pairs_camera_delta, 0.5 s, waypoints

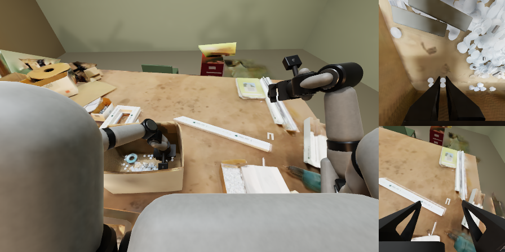R 366 -133 569, 12 -9 99, 98 -16 -14, 89. L -115 174 730, -1 67 74, -100 3 -4, 11. Base. Camera 659, 0 -70 -72

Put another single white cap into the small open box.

R: position x=+0 y=+0 z=+0 rotation rx=+0.1 ry=-0.1 rz=+0.0 | L: position x=-1 y=-59 z=-66 rotation rx=+0.3 ry=+0.6 rz=-1.2 grip=-6 | base forward=+0 left=+0 turn_left=+0.0
